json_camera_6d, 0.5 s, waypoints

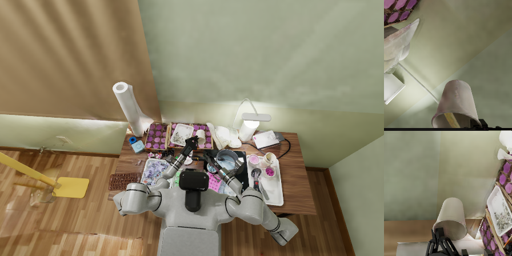R 77 157 1175, -61 -58 53, 9 62 78, 28. L 29 56 1177, 59 -74 31, -61 -67 -42, 4. Camera 1347, 1 -53 -85
{"right": {"position": [0.077, 0.157, 1.175], "rotation": [0.785, -0.528, 0.324, 0.092, 0.617, 0.781], "gripper": 0.028}, "left": {"position": [0.029, 0.056, 1.177], "rotation": [-0.523, -0.058, 0.850, -0.612, -0.669, -0.422], "gripper": 0.004}}

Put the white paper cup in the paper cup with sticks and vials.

{"right": {"position": [0.050, 0.103, 1.215], "rotation": [0.794, -0.524, 0.308, 0.093, 0.606, 0.790], "gripper": 0.028}, "left": {"position": [0.028, 0.056, 1.177], "rotation": [-0.522, -0.058, 0.851, -0.612, -0.669, -0.421], "gripper": 0.000}}
